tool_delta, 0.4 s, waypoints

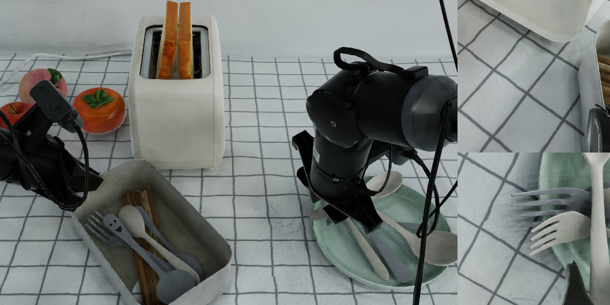R 140 473 408, 9 96 26, 51 18 -84, 31. L -173 464 438, 53 74 41, 62 -1 -78, 2. Camera 520, 2 68 73, 100 -2 0

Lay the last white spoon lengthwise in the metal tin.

R501501507500501500501 L500500500500500500498
